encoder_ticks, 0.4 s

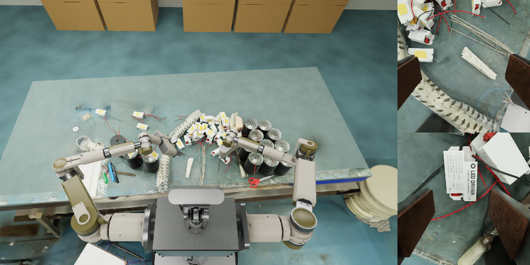R joints -20 68 -80 -108 -80 -160, 519 -204 72, 1 -1 -100, 65 -76 1, 52. L joints 9 51 -110 -77 55 -14, 488 116 231, 23 -47 -85, -86 -51 4, 83. Camera -140 0 1424, 53 -1 -85, 0 -100 1
1820,2825,1135,821,1138,228,52,2152,2624,792,1177,2679,1892,83

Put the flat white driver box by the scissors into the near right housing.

1818,2836,1157,826,1142,203,51,2157,2637,797,1189,2682,1879,84
